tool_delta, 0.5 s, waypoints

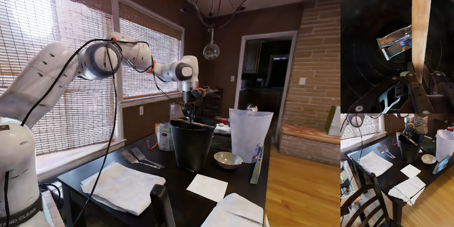R 121 244 907, 6 100 -1, -72 4 -69, 18. Camera 538, 0 22 98, 100 -2 0

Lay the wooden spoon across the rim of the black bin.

R488491503502494498482
